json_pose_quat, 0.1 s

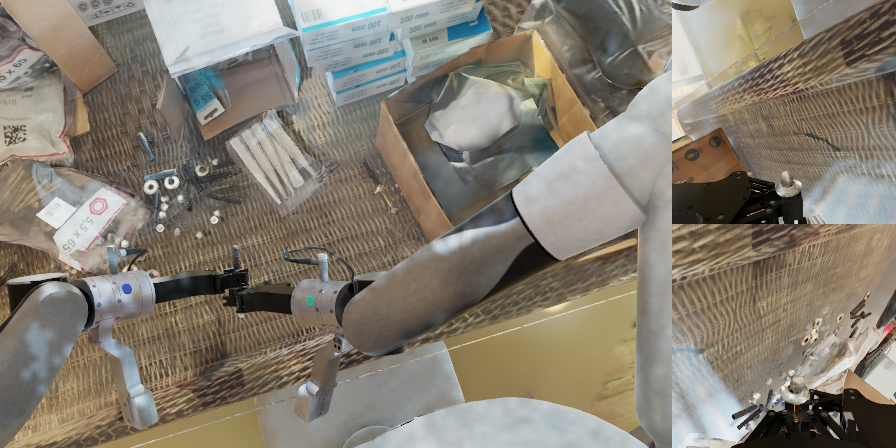R 310 140 102, 33 67 -67, -7 72 69, 4. L 335 140 116, 7 -72 -69, 33 67 -67, 18. Camera 183 36 932, 22 -6 -97, -26 -96 0
{"right": {"position": [0.310, 0.140, 0.102], "rotation": [0.168, 0.031, 0.913, 0.371], "gripper": 0.004}, "left": {"position": [0.335, 0.140, 0.116], "rotation": [0.095, 0.142, 0.909, -0.381], "gripper": 0.018}}

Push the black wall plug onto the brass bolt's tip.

{"right": {"rotation": [0.167, 0.031, 0.913, 0.371], "gripper": 0.000}, "left": {"position": [0.336, 0.152, 0.125], "rotation": [0.097, 0.141, 0.909, -0.381], "gripper": 0.022}}
